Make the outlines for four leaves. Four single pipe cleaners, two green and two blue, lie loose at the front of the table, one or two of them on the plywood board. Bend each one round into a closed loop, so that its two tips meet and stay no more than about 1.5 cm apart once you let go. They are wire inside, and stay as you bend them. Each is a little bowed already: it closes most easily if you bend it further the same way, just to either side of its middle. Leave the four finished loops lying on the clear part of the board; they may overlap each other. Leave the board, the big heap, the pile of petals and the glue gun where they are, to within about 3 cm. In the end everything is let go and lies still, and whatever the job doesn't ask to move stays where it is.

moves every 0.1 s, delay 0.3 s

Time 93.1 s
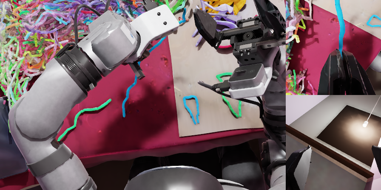C582 R508642295448424539584446507079e542703241 L477699290523597502550490414003e445643256

R459554509486489487500 L496443517516514474498e480506486
R460555506485489489500 L502445515517513475498
R466548502486490492500 L509456508514511479498
R471541500488492493500 L513467504512509482498
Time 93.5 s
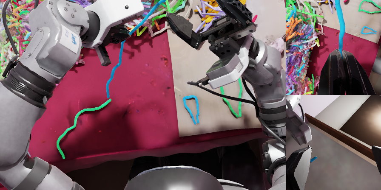C582 R495659299432440542572436525079e542703241 L473680296550586511536491407003e436640249

R481525498493495496500 L516481499508507487498
R489514498496497498500 L516489497505505491498
R496504498 L513494496503504495498
L509496497502502497498
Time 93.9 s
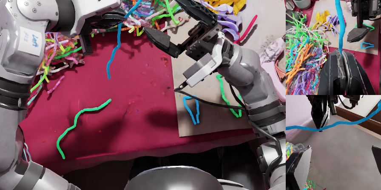C582 R486673300423453543563434541079e540703241 L475670298566574515526497403003e433641247

R500497500 L506496498501502497498
R500496500 L504496499
R500496500 L504496499
R500496500 L504496500
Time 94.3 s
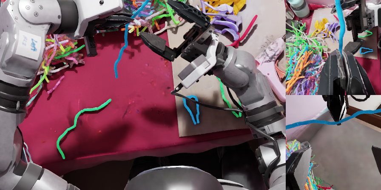C582 R484676299422455543561434544079e539704240 L477669297569571515523499403003e432642247

R500496500 L503497500
R501497500 L502498500
R501498500
hold
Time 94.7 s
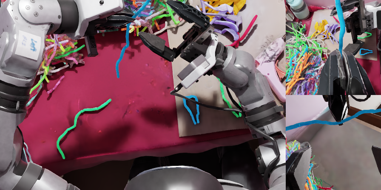C582 R484676299422455543562435544079e539704240 L478668297571569515522499403003e432642247

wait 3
L505505498501497506498
L510509496502495511498
L515512492501496511498
L515514490500497507498
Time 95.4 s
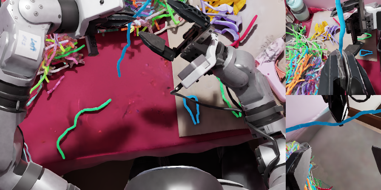C582 R484675299422454543562435544079e539703240 L479668297570569516523499403003e433642247

L514514495500498503498
L514513499
L509515508
L506516513
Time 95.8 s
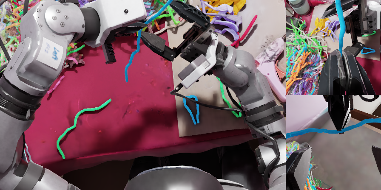C582 R484675299422454543562435544079e539703240 L484672295563575519526503404003e434641247

L504517520
L501518525
L500520527
L499521526
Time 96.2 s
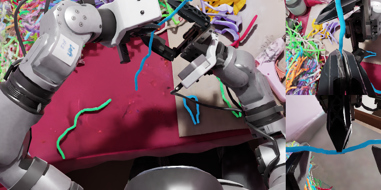C582 R484676300422455543562435544079e539703240 L488678298564575518525502403003e436643251

L497517523
L497513519
L497507512
L497503506
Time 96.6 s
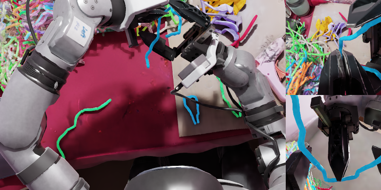C582 R484675299422454543562435543079e539703240 L490685306563575518526502403003e440647255

L496501503
L497501501
L497501501
L497501501
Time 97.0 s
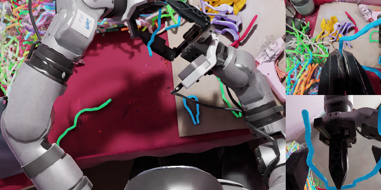C582 R484675299422454543562435543079e539703240 L490687308563575520527503404003e442649257

L498500501
hold
hold
hold
hold
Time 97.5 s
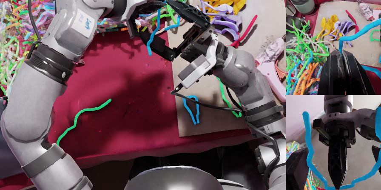C582 R484675299422454543562435544079e539703240 L489687309563575520527503404003e442649257

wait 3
R500500500500500500469
R500500500500500500469
R500500500500500500480
hold
hold
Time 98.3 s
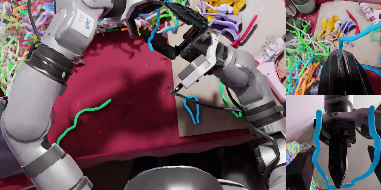C582 R484675299422454543562435544051e539703240 L489687309562576520527504404003e442648257

hold
hold
hold
hold
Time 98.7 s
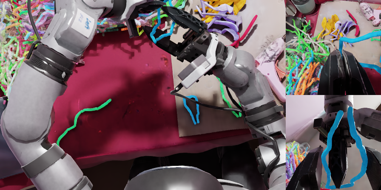C582 R484675299422454543562435544048e539704240 L489687309562576520527504404003e442648257

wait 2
R504501498501500500531 L491496504
R509501496501500501531 L482492508
R522487491508501507519 L471494510504501503498
R533474488514502512500 L466499508507502506498
R537462486519503516500 L476511499509502507498
R537459487519504518500 L488521492509502508498
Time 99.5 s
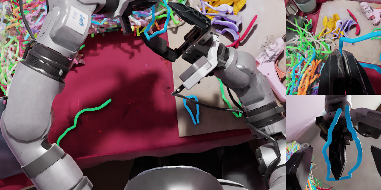C582 R486675298423452542563435542078e540703240 L484685311562576521527504404003e441648256

R534459488517505517500 L503529483509504508498
R532462489514505516500 L512530480510505509498
R529465490512505515500 L518532477510504509498
R528466490511504515500 L521534475510503509498
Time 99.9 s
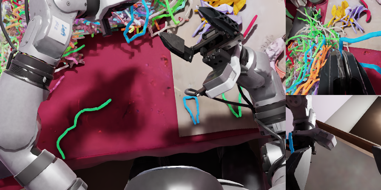C582 R497661293436430531577441525078e542703241 L478689310556578528524517404003e436649253

R525470492508505513500 L523534474510503508498e495515499
R523473493506505511500 L524533474510503508498e499517503
R520477495503505509500 L527527477512504508498
R518480497502505508500 L529523479512504508498
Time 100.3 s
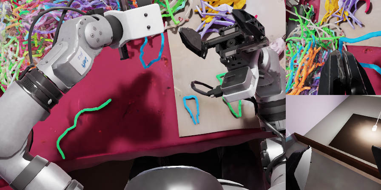C582 R506649290450416524587452514078e541703242 L483701301549580535518530406003e433652252

R516483499500506507500 L527525479511503507498
R514486500498506506500 L526526478509502506498
R512488501497506505500 L526526479509502506498
R511489501497506504500 L526526479509502506498
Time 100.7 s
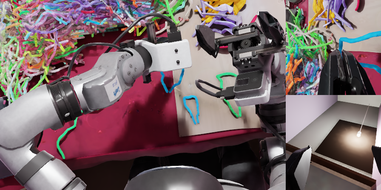C582 R512641288461411523592461507078e540703242 L493711294543579544511544411003e436657255

R509491502496506502500 L526525481509502506498
R508493502495506501500 L525525483509501506498
R506495503495505501500 L521526486507501505498e530538503
R504497503495504500500 L516528489506500505498e525537498
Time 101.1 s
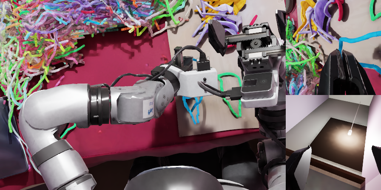C582 R516636288468409527594467502078e539703240 L502721287538576552504555416003e446666260

R502500503497503499500 L510522496506500503498
R501502502497502499500 L507517500505500502498
R499502502 L502512498
R499502502 L501506498
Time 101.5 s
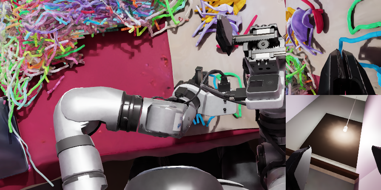C582 R519634288471410532595469500078e539704239 L509729282535575556500559420003e454676261

R498503502 L503502496
R498503502 L503502496
R498503502 L503502496
R498502501 L502502495
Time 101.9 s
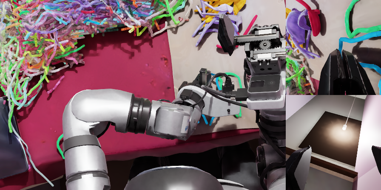C582 R519634288472410534595470499078e539704239 L509732283533574559499562422003e456679261

R499502501 L502501496
L502500496
L502500498
hold
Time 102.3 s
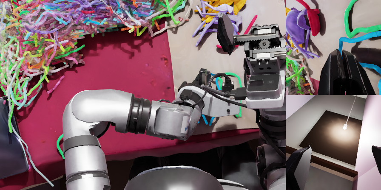C582 R519635289471411535595469499078e539704239 L509733283533574558500562422003e456679260

hold
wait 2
L495489500500502501522
L491477501500505502522
L484472499498510505515
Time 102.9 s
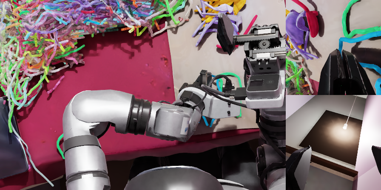C582 R519635289471411535595469499078e539704239 L510733283534574558499562422003e456678261

L479475498497513507500
L474482495496516509500
L475487492496519509500
L470492492496520510500
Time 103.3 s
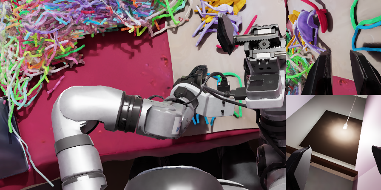C582 R519635289471411535595468499078e539704239 L504724284535576555489562422023e451669261

L468494491496521510500
L467498489495522511500
L469500487495523511500
L468502487495522512500
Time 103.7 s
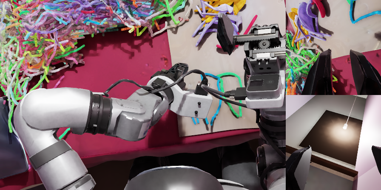C582 R519635289471411535595468499078e539704239 L493719283537582545466556425023e441655258

L466503488496521512500e478493476
L464505489496520512500e480497477
L465505489497521512500
L464506489497521512500
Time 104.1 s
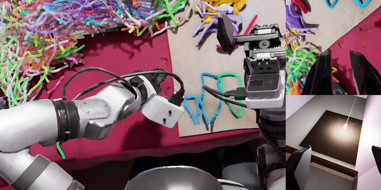C582 R519635289471411535595468499078e539704239 L482718278536588531441547434023e433648249

L463506488497520512500
L460508486496521513500
L460509484496521513500e490505486
L455511482495523514500e490508486
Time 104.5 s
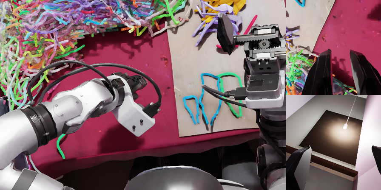C582 R519635289471411535595468499078e539704239 L470719275531593520421537451023e427647242

L453511482496525514500
L453512481497527515500
L452515478496526515500
L456518477496522514500
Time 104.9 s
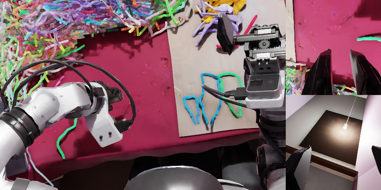C582 R519635289471411535595468499078e539704239 L456722269521598508406522475023e424648238

L460518478496519512500
L468517481497515510500
L473516484498512508500e495509493
L481514488498508506500e496510495
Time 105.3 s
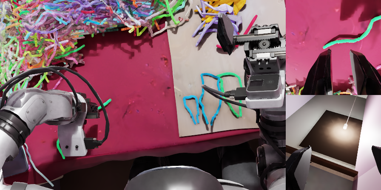C582 R519635289471411535595468499078e539704239 L443727263509600502400509501023e423649236

L488511494499505504500
L494505501501502502500
L497502501
L498501501
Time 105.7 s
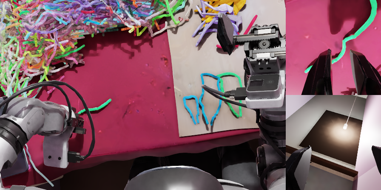C582 R519635289471411535595468499078e539704239 L435733257499600498401500516023e421652234

hold
hold
hold
L499502500
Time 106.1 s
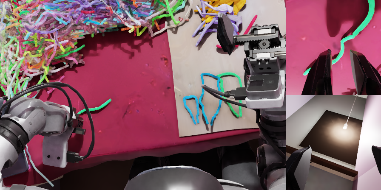C582 R519635289471411535595468499078e539704239 L434733257499600499401499517023e421653234

L499504501
L498505502500500500500
L499505503
L498505502
L499506501
L499506500
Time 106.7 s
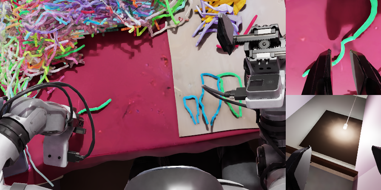C582 R519635289471411535595468499078e539704239 L434735258499600498401500517023e421653235

L499505500
L498505500
L498506500
L498505499
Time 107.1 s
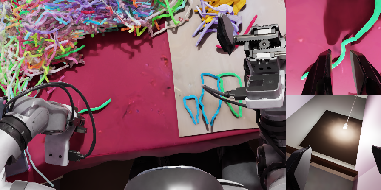C582 R519635289471411535595468499078e539704239 L434736258499600499401500517023e422654236

L498504500
L498505499
L498504499
L498505499
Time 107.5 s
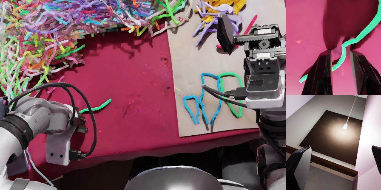C582 R519635289471411535595468499078e539704239 L434738258500600499401500517023e422655237

L500500500500500500500
hold
L500499499
hold
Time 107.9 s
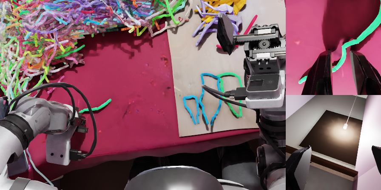C582 R519635289471411535595468499078e539704239 L434738258500600499401500517023e422655237

L500500500500500500476
L500500500500500500476
L500500500500500500489
hold
hold
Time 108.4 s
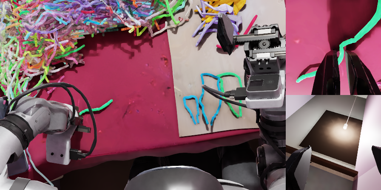C582 R519635289471411535595468499078e539704239 L434738259500600499401500516003e422655237

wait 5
R497502502499497500500 L503489499499499497497
R494505504497493500500 L506478498499497494497
R487512508493485500500 L513471494497493488497
R483516510491478501500 L519470492495491482497
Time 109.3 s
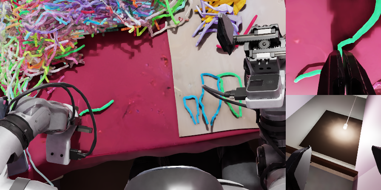C582 R519635289471411535595468499078e540704239 L434737259500600500401500516003e422654236

R478521510489473502500 L523470493494489477497
R476523508488471502500 L524470494494488475497
R474524505488469502500 L524470497495486474497
R474524502488469501500 L524470498495486473497
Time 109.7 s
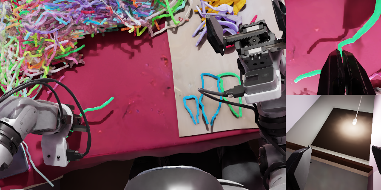C582 R512641292462415536592468523078e541704239 L439727257518598497402518506003e420651231

R473524498489468501500 L524469500495485472497
R473524495489469500500 L524469502495485472497
R473524491490469500500 L523468503495484471497
R474524488490470499500 L522467505495484470497
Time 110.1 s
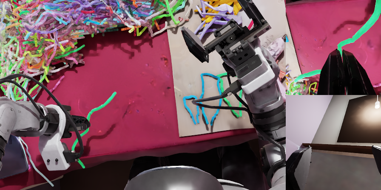C582 R504649293451419533579474555078e541703240 L446719256544590496410543490003e420650227

R475523485491470498500 L521467505495484470497
R475524484491471497500 L520467506495484470497
R476524481491472497500 L520467506495484470497
R476524479491473497500 L519467507495484470497
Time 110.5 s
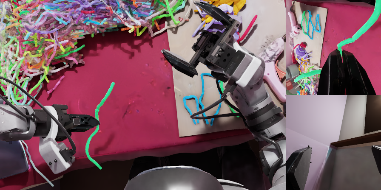C582 R493659288438425520549482585078e541703241 L455708256574567503437571470003e419651225

R477524476492474496500 L518466509495484470497
R477526475492474495500 L517465510495483470497
R478526474492475494500 L516465511494483470497
R478527473492476493500 L517465512494484470497
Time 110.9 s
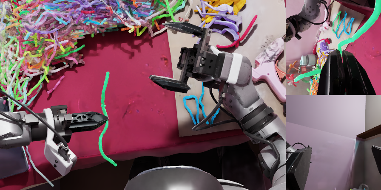C582 R485667282430429507522488597078e541703241 L461698258589543513466584457003e419652223

R480525473493478493500 L516468514495485471497
R482524474493480493500 L514470514496485473497
R485520477494484494500 L513475513496487477497
R487517480495487494500 L513480513496489480497
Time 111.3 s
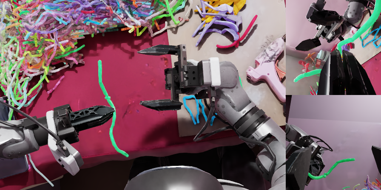C582 R477678272423436490489498599078e540703240 L468686262595510531508585448003e418653221

R491510487496491496500 L512489510497492486497
R494506491498494498500 L510495508498494491497e499506503
R497501496 L506498505499497495497e499505500
R498499499 L503494504502499497497
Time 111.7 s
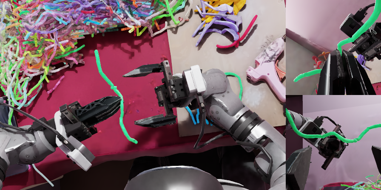C582 R473684265421441482474505597078e539704240 L472680266590492542532578447003e418653222

R499498500 L502491503504500499497
R499497500 L501495502
R500497500 L501497501
R500497500 L500496501
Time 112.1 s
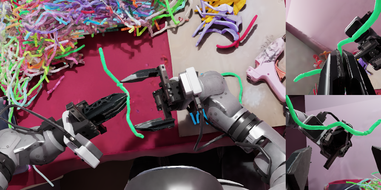C582 R472686264421442480471507595078e538704240 L474680267588488545538576447003e418655223

R500497500 L500498500
R500498501
R500498501
hold
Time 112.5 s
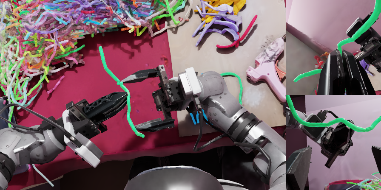C582 R471686263421442480471507595078e538704240 L474679267588487546538576447003e418655222

hold
hold
L506503501
L512507502
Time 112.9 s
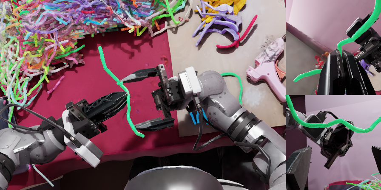C582 R471685264421441480471507595078e538704240 L474679267588487546539576447003e418655223

L516511503
L516512503
L511514502
L506516500
L497518498
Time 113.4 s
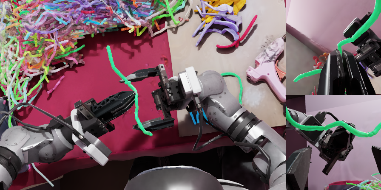C582 R471685264421441480471507595078e538704240 L479682268588487546539575447003e418656226

L490519498
L485521498
L482525498
L481528497
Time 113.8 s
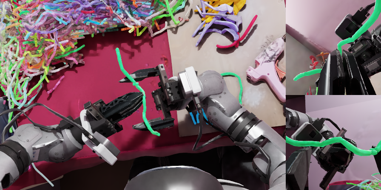C582 R471686264421442480470507595078e538704240 L479686267588485546540575447003e419659229

L481526496
L485520495
L487516496
L492509497
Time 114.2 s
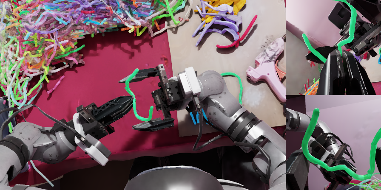C582 R471686264421442480471507595078e538704240 L473695266588486546540575447003e419663232

L496505499
L498502499
L499502499
L500502499
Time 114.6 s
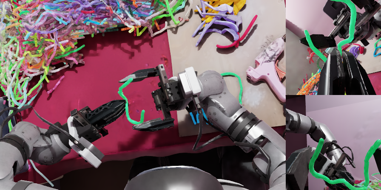C582 R471685264421442480471506595078e538704240 L470699266588486546540575448003e420666233

L499502499
L499502499
hold
hold
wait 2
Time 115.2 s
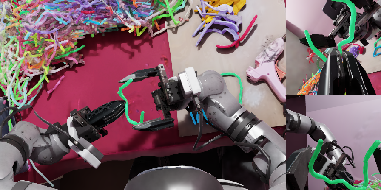C582 R471685264421442480471506595078e538704240 L470699265588486545539576448003e420666233

hold
hold
R500500500500500500465
R500500500500500500465
R500500500500501500477
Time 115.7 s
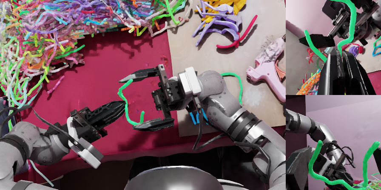C582 R471685264421442480471507595078e538704240 L470699265588486545539576447003e420666233

R499501501499501499495 L502499500
R499502500 L502499500
R499502499 L502499500
R500502499
